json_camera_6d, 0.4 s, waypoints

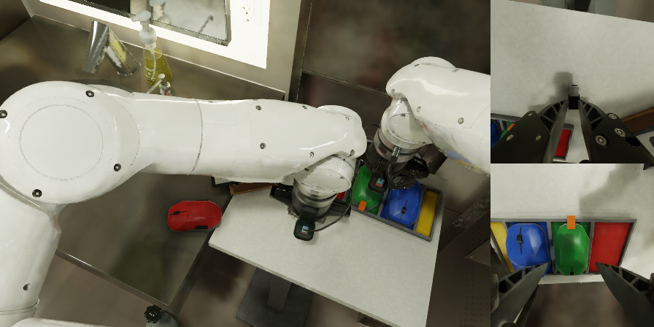R 270 28 757, 9 39 91, -90 -36 25, 69. L 121 106 744, 3 43 90, -96 -24 15, 17. Camera 705, 0 -57 -83
{"right": {"position": [0.270, 0.028, 0.757], "rotation": [-0.429, 0.844, -0.322, -0.899, -0.363, 0.246], "gripper": 0.069}, "left": {"position": [0.121, 0.106, 0.744], "rotation": [-0.276, 0.870, -0.409, -0.961, -0.235, 0.148], "gripper": 0.017}}

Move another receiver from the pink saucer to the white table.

{"right": {"position": [0.270, 0.028, 0.757], "rotation": [-0.429, 0.844, -0.322, -0.899, -0.363, 0.246], "gripper": 0.068}, "left": {"position": [0.123, 0.114, 0.753], "rotation": [-0.276, 0.865, -0.419, -0.960, -0.232, 0.154], "gripper": 0.000}}
